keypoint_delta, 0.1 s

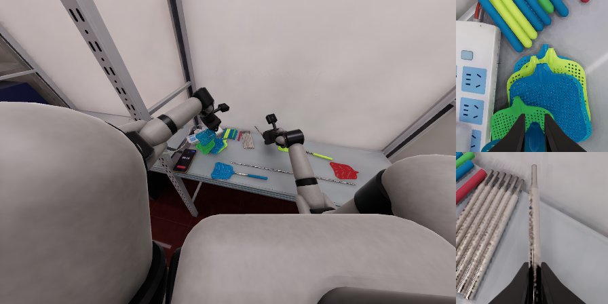R 205 458 570, -26 59 76, 94 -3 34, 9. L -71 411 573, 22 92 33, 61 14 -78, 14. Base. Camera 530, -1 72 70, 100 1 0

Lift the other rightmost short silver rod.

R516477489499489508481485506 L522480476493490535514489515 B500500500
